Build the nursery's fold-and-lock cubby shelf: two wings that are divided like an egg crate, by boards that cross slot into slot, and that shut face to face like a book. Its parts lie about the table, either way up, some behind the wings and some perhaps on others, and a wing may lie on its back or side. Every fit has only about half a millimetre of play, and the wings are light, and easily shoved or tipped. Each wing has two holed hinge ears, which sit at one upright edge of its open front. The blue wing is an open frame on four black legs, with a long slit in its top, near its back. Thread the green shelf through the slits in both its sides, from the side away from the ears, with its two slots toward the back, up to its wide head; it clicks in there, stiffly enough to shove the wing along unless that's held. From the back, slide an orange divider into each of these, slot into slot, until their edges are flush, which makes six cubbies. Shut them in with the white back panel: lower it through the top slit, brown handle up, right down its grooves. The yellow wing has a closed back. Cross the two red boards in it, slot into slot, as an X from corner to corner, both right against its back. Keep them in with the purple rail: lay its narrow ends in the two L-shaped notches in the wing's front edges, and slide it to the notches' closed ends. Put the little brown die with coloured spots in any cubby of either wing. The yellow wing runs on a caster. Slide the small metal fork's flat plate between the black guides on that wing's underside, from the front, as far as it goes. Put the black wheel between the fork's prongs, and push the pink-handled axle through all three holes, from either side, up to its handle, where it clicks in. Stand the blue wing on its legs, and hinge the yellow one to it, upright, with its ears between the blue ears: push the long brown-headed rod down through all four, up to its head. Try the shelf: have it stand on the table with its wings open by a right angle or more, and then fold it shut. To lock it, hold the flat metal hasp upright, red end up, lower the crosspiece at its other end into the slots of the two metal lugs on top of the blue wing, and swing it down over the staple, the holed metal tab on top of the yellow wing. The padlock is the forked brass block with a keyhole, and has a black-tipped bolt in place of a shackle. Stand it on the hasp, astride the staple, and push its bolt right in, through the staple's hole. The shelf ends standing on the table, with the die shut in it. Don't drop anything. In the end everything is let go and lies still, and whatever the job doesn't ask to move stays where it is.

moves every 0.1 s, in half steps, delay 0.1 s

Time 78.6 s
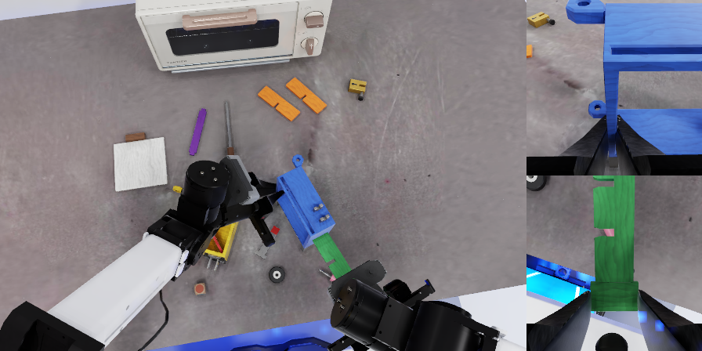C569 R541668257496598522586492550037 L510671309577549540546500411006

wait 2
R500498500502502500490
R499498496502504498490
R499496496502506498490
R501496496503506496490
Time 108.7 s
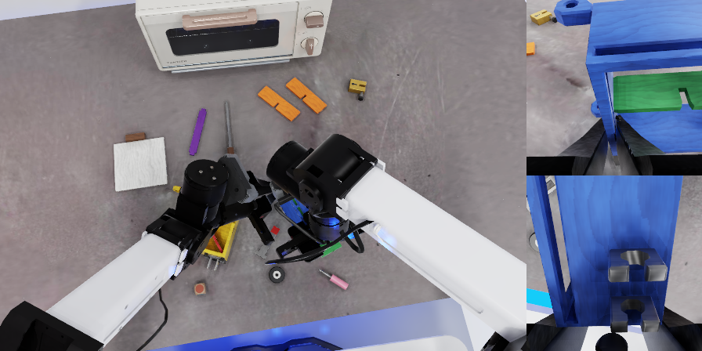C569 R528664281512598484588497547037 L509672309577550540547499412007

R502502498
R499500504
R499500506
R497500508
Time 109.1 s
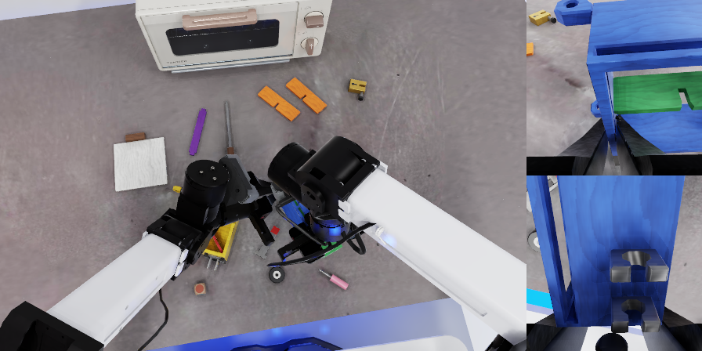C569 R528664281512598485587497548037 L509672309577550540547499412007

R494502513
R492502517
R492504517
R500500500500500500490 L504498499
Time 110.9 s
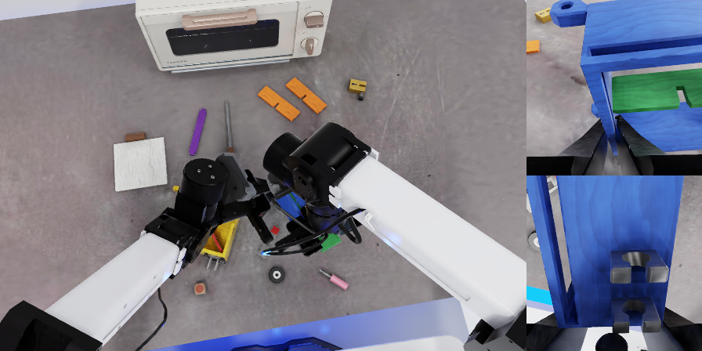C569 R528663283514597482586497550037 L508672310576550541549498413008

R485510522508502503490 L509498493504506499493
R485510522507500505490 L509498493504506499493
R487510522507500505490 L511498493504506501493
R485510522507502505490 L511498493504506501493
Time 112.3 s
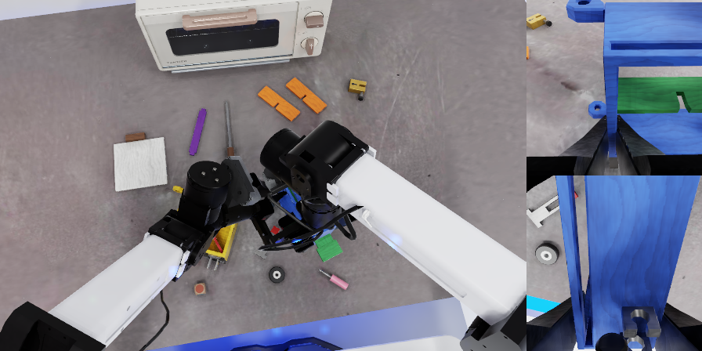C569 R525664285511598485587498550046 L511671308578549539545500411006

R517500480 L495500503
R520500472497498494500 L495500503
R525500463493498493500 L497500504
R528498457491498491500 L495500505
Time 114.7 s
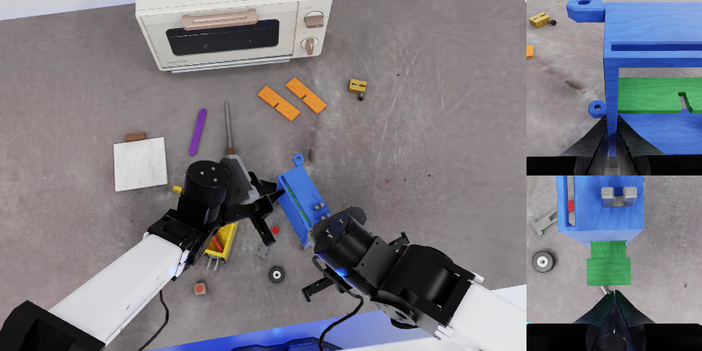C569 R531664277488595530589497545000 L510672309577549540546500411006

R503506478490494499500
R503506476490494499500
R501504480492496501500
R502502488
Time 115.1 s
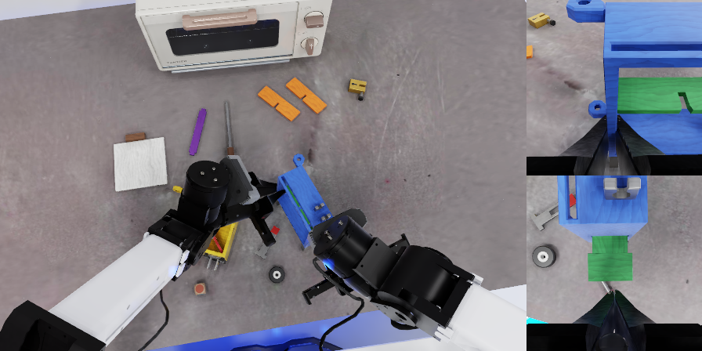C569 R532665275488595527589498545000 L510672309577549540546500411006

R501502492
R501502496
hold
hold
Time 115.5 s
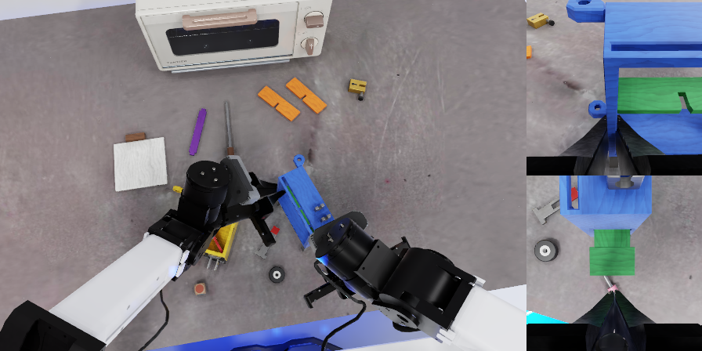C569 R532665274488596526589499546000 L510672309578549540546500411006

hold
R498506502
R495512503
R495516505498500502500
R493518507
R493514509
R492510511
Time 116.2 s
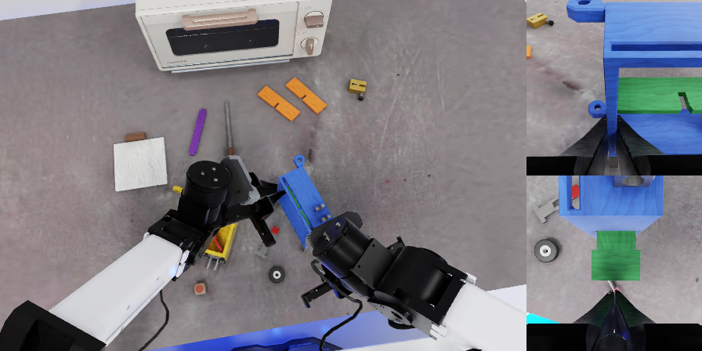C569 R531668274487596524588500547000 L510672309578549540545500411006

R494506511
R494502511
R492500513
R492498513
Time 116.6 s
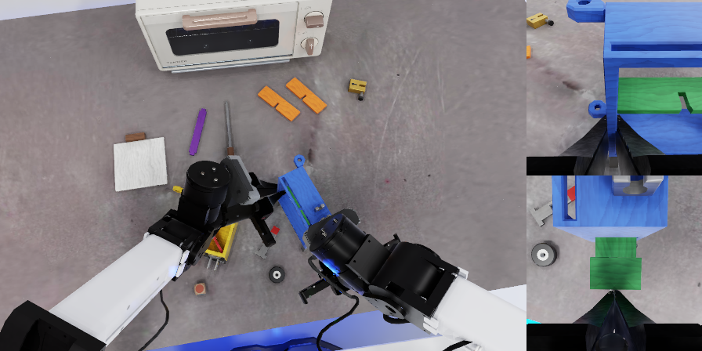C569 R530669276487596524588500547000 L510672309578549540545500411006

R492496513
R492496513
R492498515
R492498515
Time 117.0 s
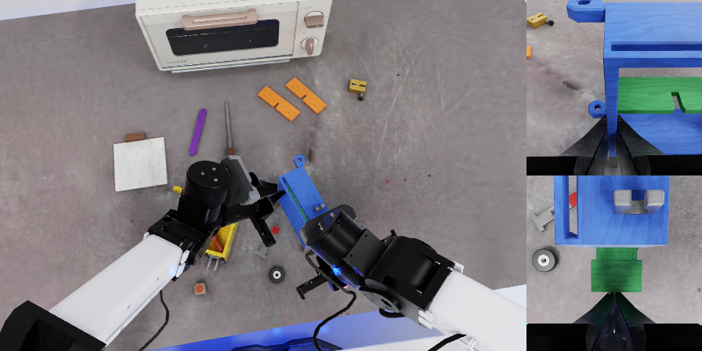C569 R529669277487596524588500547000 L510672309578549540545500411006

R490496517
R490496515
R490498515
R490496515
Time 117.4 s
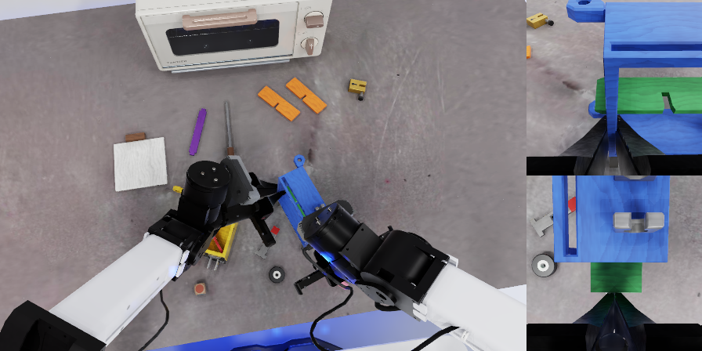C569 R529669279488596524588500547000 L510672309578549540545500411006

R492496511
R494496511
R494496511
R494496511
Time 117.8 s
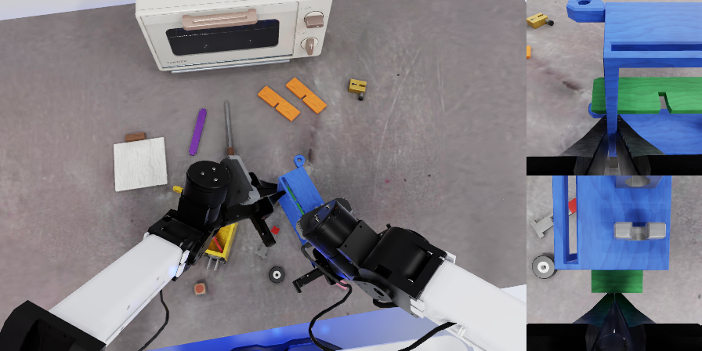C569 R528670279488597523588500547000 L510672309578549540545500411006

R494496511
R494496511
R494496511
R495496509
R495496507
R495496507
R495496507
R495496505
R497498506
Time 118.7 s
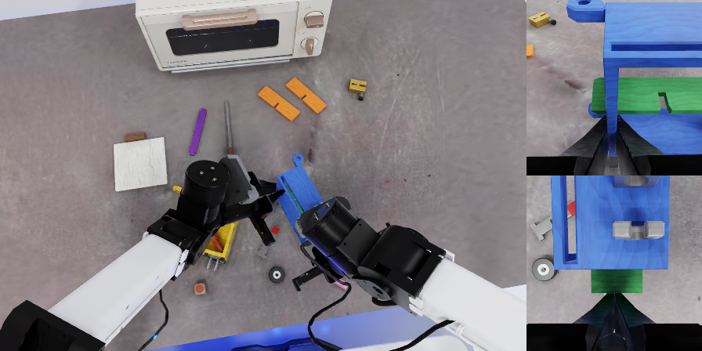C569 R528670280488596523588500547000 L510672309577549540546500411006

R497498504
hold
hold
R506490489
R514482474500500500500
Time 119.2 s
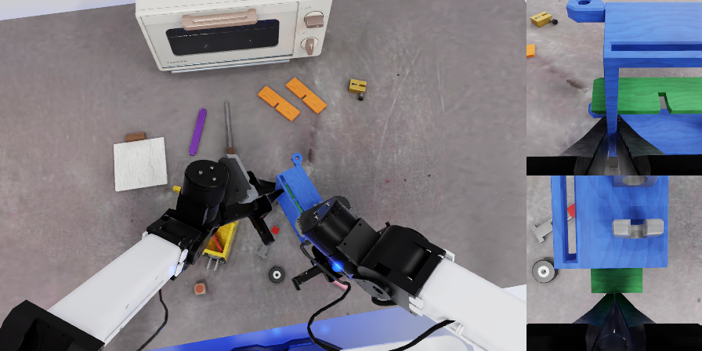C569 R528669280487596524588500547000 L509672310577549540547499412006

R524470455498498498500
R533470436493498495500
R546454414487496490500 L493500505
R554432404487496490500 L490500511
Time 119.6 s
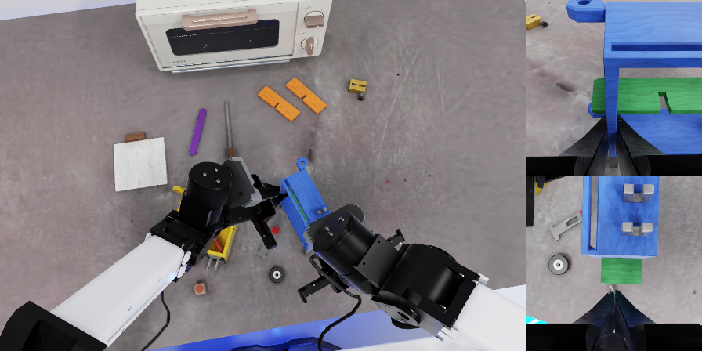C569 R529660275483594529588502548000 L511672308579549538544500410006

R532410444489496494540 L491500509
R508406485488496496540 L493500509
R480434531488490500540 L493500509
R464464558489484505521 L493500509
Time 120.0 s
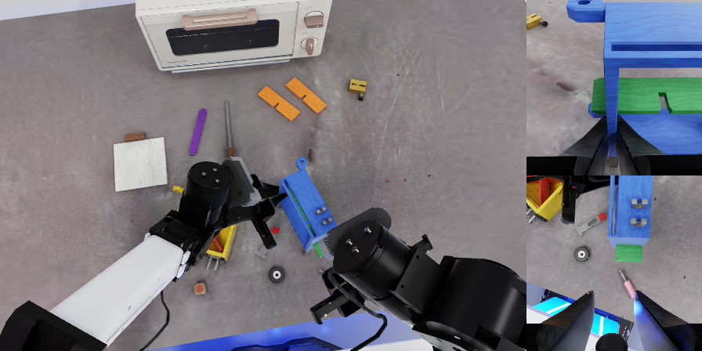C569 R528640272477593530587506549038 L511672308579549538544499410006

R459492579493482505507 L501488506
R457502591499480510500 L508476503
R466514600503480510500 L525474495
R472520603505480509500 L544472488
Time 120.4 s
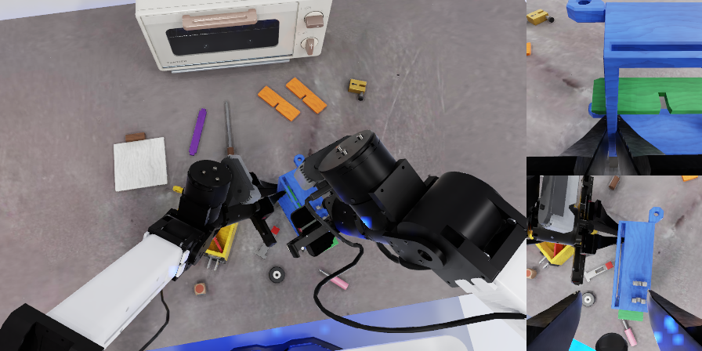C569 R518635293468589531583511555052 L511671308576551540547499412006

R482528604507480509500 L555474485505504495495
R487534605509478509500 L552480487505502495495
R500542605509480507500 L552484489505502495495
R504546605511480506500 L554484489505502495495
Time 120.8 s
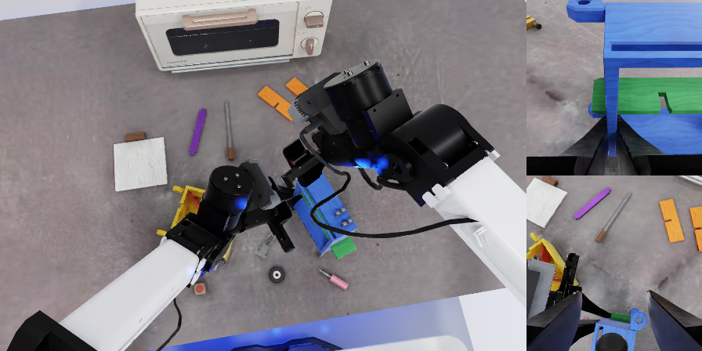C569 R515638319458582539577509563052 L518670306576551539547499411006

R513560599512482504500 L550482491505502493495
R517570595514482504500 L544482492505504493495
R519592579510482503500 L529484496505504495495
R518614563508484503500 L518482500505502495495
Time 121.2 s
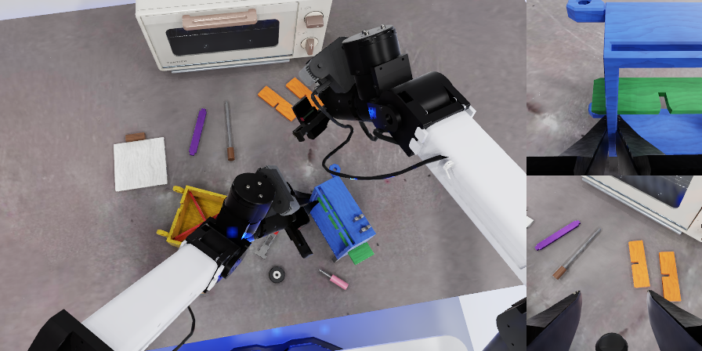C569 R519646343453574548572502569052 L525671304577551539546499411006

R504632545502486500500 L512482502505502495495
R489636539500488502500 L512482500505502495495
R477626523496490501500 L512480500505504495495
R474616513492492501500 L512480500505504495495
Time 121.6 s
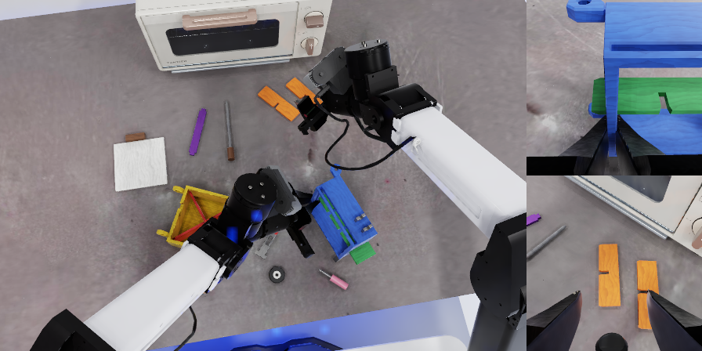C569 R521667357451570552570496572052 L525671304576551540547499412006

R478590499490494501500 L510484499505504495495
R479570491488494500500 L508490497
R486542484490494501500 L505494497
R493532479488496500500 L502496498
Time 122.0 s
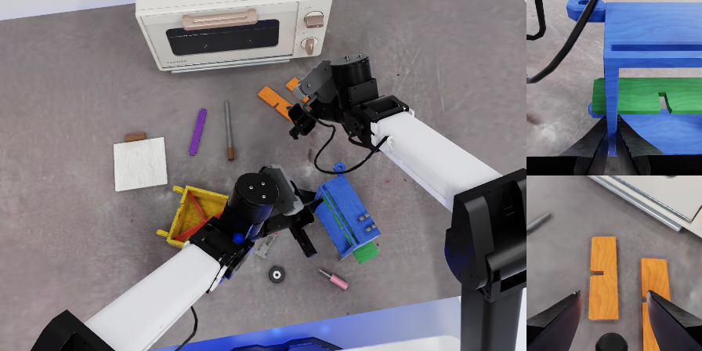C569 R518679361450569553569495572052 L527669304578549540546499411006

R497528475486496500500
R498532471484496498500
R498532471484496498500
R498532471484496498500
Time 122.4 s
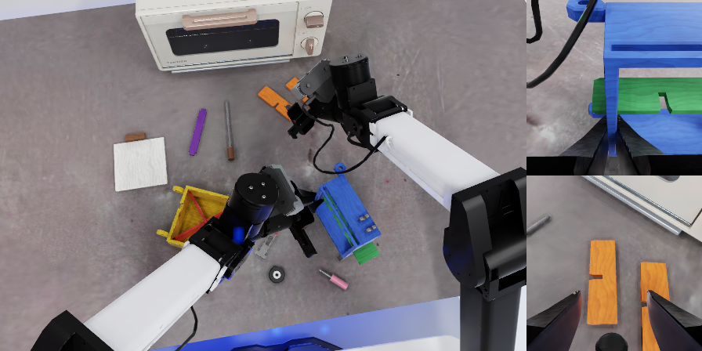C569 R517679361449568553569495572052 L527669304578548539545499411006

R497526477488496498500
R498518484492496501500
R499510492
R499504496
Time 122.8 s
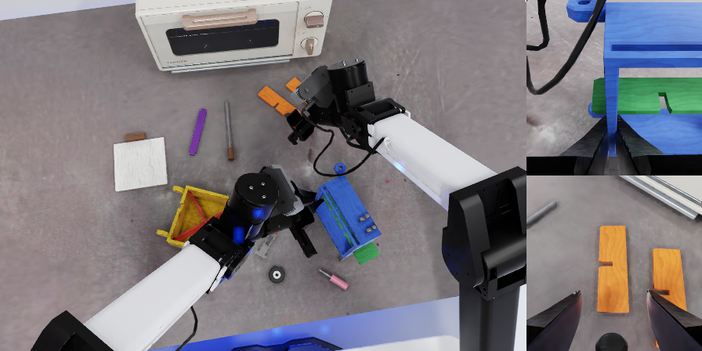C569 R517682358449571548567498574052 L527668304578548539545499411006

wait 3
L498508500
L498514502
L497516504
L497518504
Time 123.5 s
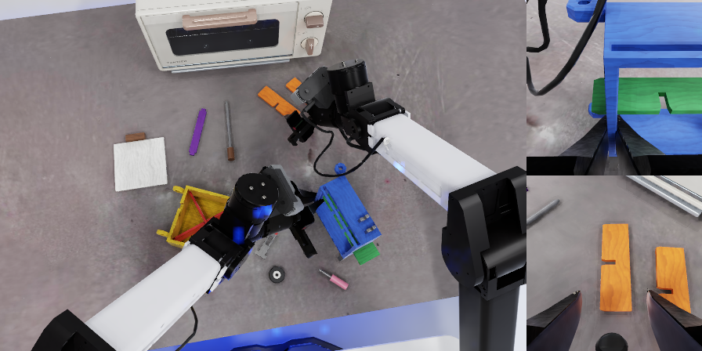C569 R517683358448571548567499574052 L527669304578548539545499411006

L495518503
L495512503
L495508503
L497506504
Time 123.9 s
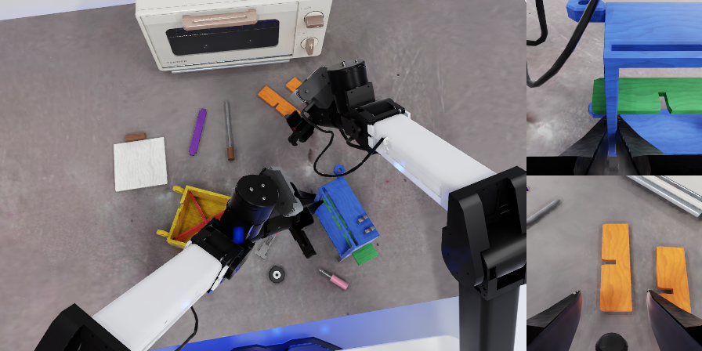C569 R517683358448571548567499574052 L527671304578548539545499411006

L497506504
L497506504
L498504502
hold
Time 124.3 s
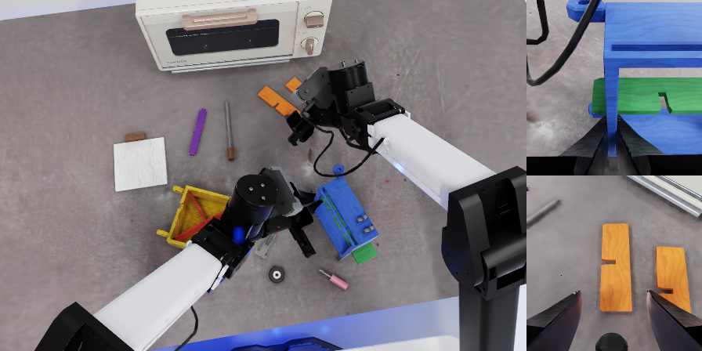C569 R517683358448571548567499574052 L527671304578548539545499411006

hold
hold
R497512506
R495520509
R494516511
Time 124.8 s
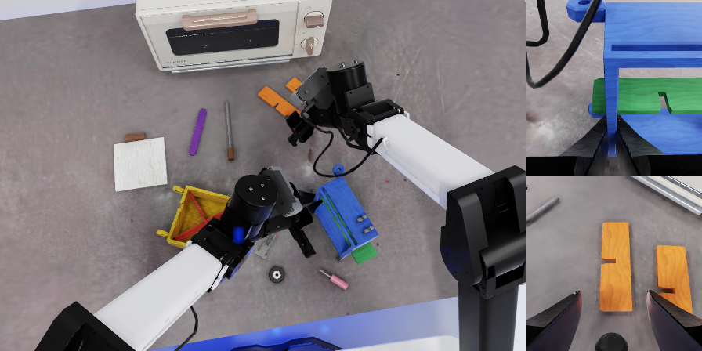C569 R517685358449572547567500574052 L527671304578548539545499411006

R492506511
R490504513
R490508511
R493506507
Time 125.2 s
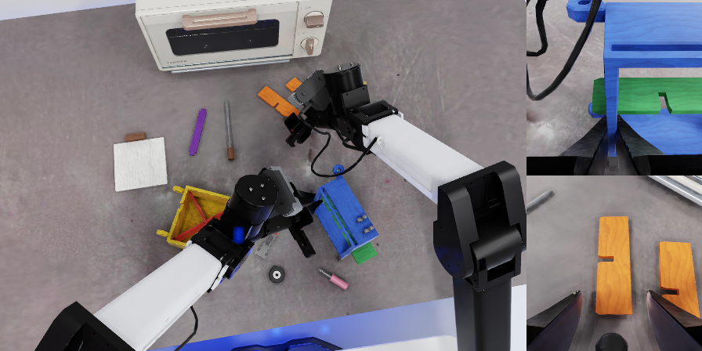C569 R516688359449572547567500574052 L527671304578548539545499411006

R493502509
R492504511
R493508509
R495504505
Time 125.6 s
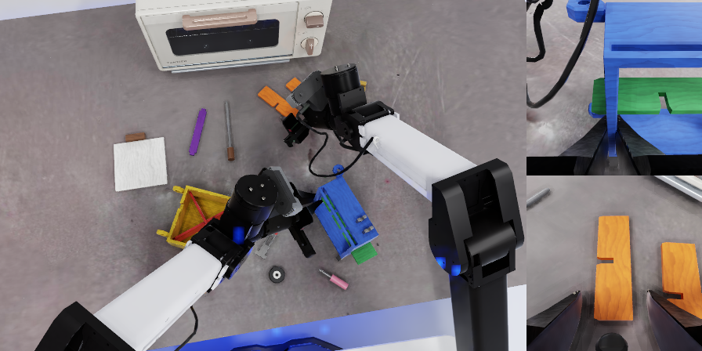C569 R515689360448571547567500574052 L527671304578548539545499411006

R498504502
R498504502
R498504502
R498504500500502498465
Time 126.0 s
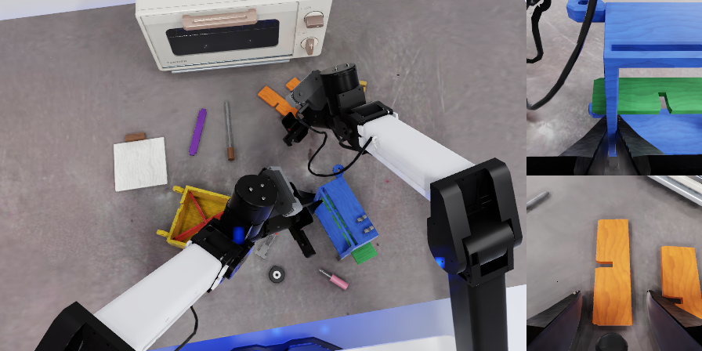C569 R514689361448571548567499574052 L527671304578548539545499411006

R500504500500502498465
R502504500498502498479
R504504501498502498489
R504504501498500498489
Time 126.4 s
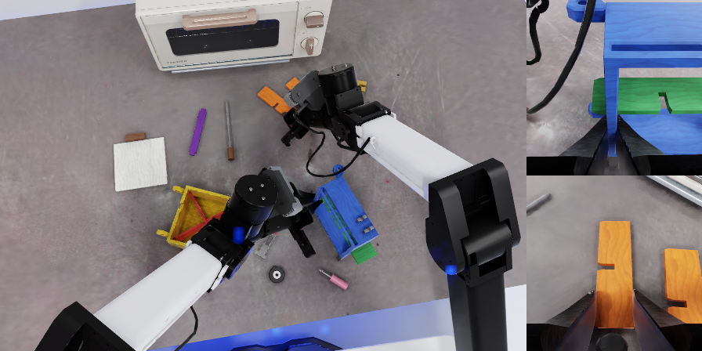C569 R514689361448571548567499574029 L527671304578548539545499411006

R504504501500500498489
R504504499
R502504498
R502502498
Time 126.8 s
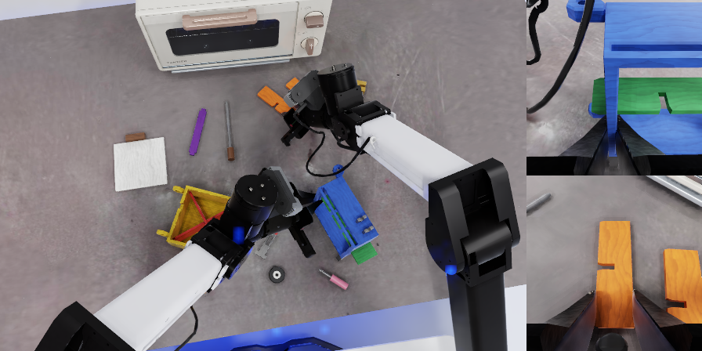C569 R514689361448571548567499574029 L527671304578548539545499411006

R502504498
R502504498
hold
R502502498
R504502499
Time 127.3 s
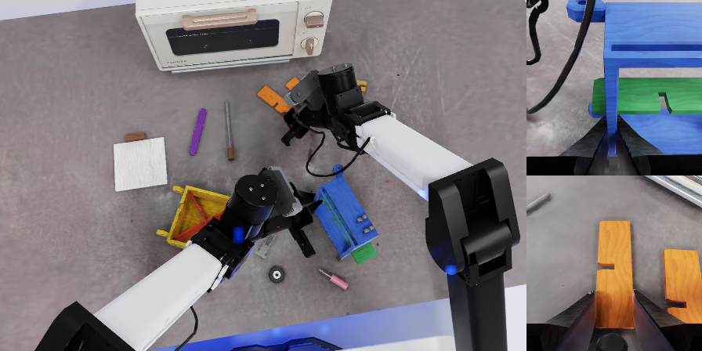C569 R514689361448571548567499574029 L527671304578548539545499411006

R502484498 L500500500500498500517
R500464498500498498490 L498500500500498500517
R499424494509486491490 L485490492500500500512
R491384491520472489490 L474480484
R484354482532456486490 L455468474501500496500
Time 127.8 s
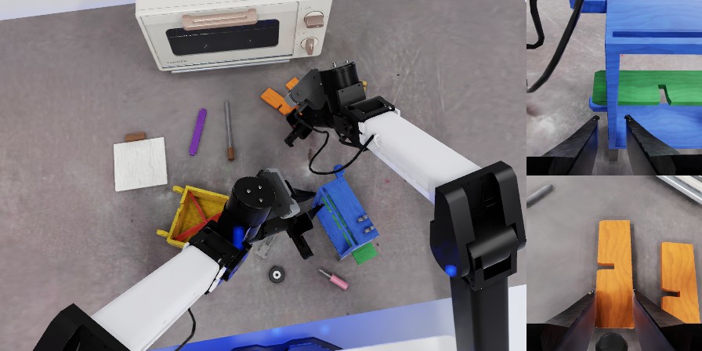C569 R516685359452575546564495577029 L525671303578549540546499411021

R481348465537446481490 L442466464501500494500
R477368448538440477490 L421462455502494484506
R476382442538438477490 L406458449504488474506
R478394438538438477490 L398460446505482466500
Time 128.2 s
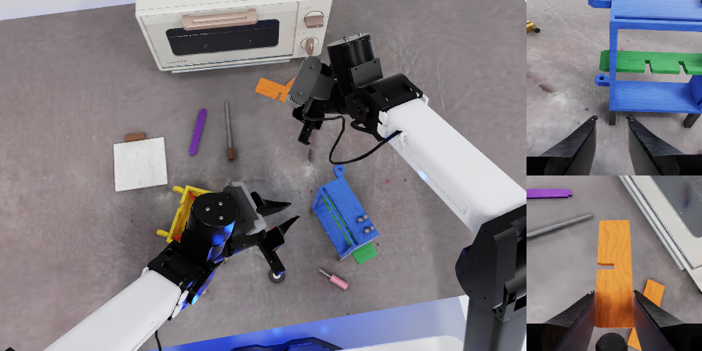C569 R515662352450574545535470589029 L511666296579544543549497413026

R480398437538438477490 L398460446505480462500
R479404434539438477490 L419464461505478460500
R479410433539438477490 L439466475507478461500
R479420433538438475490 L480476499506484471500
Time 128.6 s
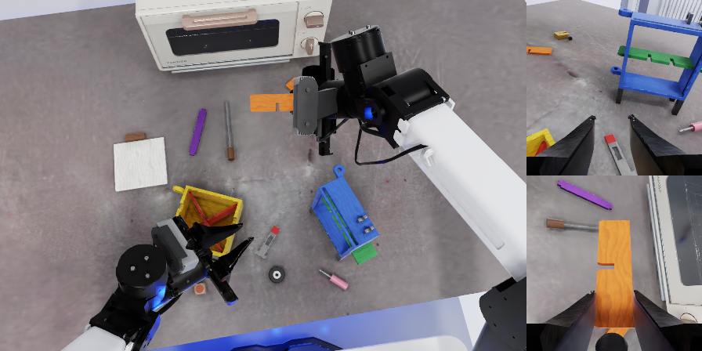C569 R513648341448575541494449586029 L492662286579526555560486421027

R483430433538440475490 L512482518504492482500
R485436433538440475490 L516488516503496492500
R485438433538442477490 L505492505
R485452431538442475490 L502494500
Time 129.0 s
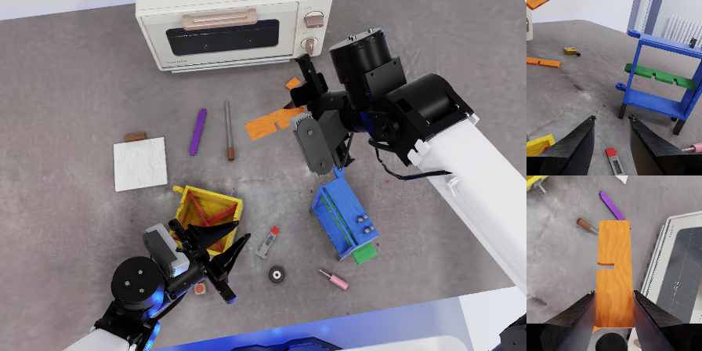C569 R511638328448577537454438564029 L492660288578518560562481424027

R485460431538440475490 L500496498
R485466433536440475490 L502496498
R485472433536442477490 L502496498
R485480431536442477490
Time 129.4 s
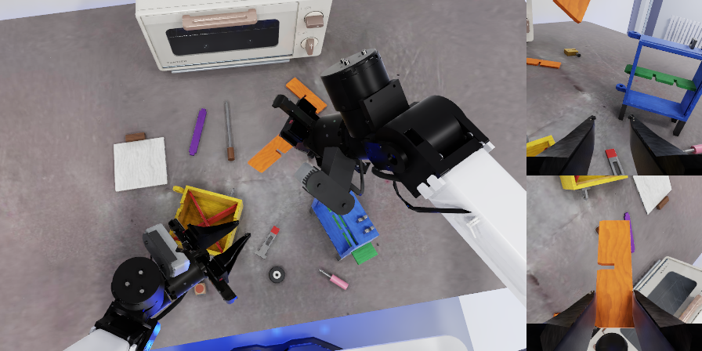C569 R510634316451580535424441528029 L492660288578517560562481424027

R485484433538442477490
R484492439538442477490
R481500445538442477490
R474514454538442477490
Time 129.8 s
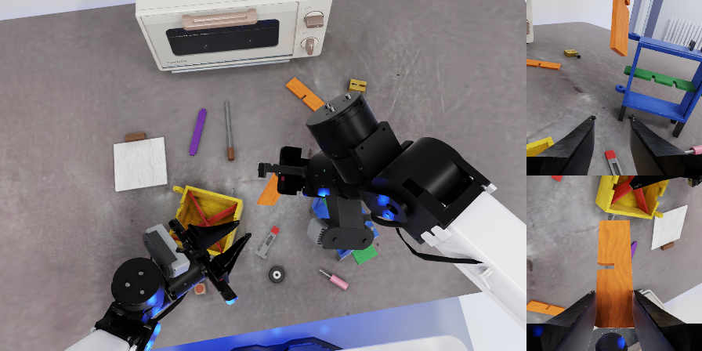C569 R508636304454582534411456486029 L492660288578517560562481424027

R469524459537442479490
R465540477533448482490
R463548493530456486490
R465538505521470493490
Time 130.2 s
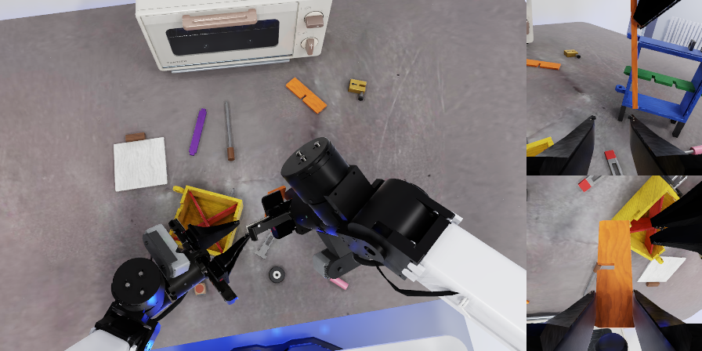C569 R504646297458584534416478450029 L492660288578517560562481424027

R470524510514480500490
R479500507509488505490
R486488502505494507490
R488482500503498508490
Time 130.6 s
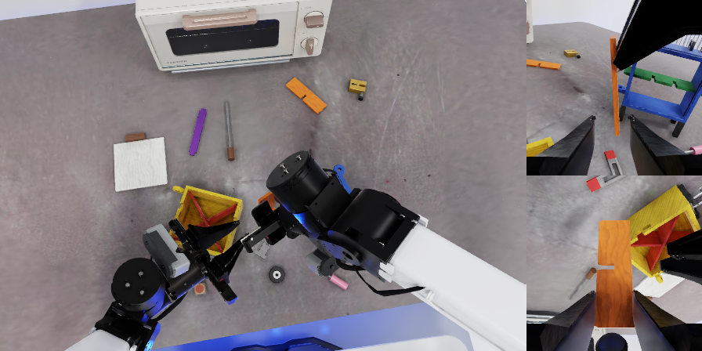C569 R501653298458584535421486440029 L492660288578517560562481424027

R488482498501498508490
R488482498501498508490
R490482499501498508490
R490482499501498506490
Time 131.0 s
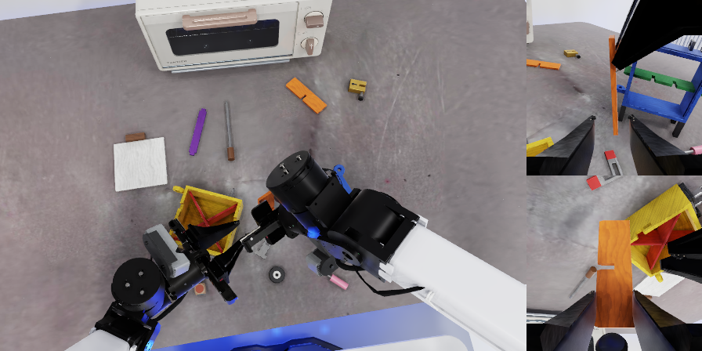C569 R501653298458583536422486439029 L492660288578517560562481424027

R492486499
R496492499
hold
hold
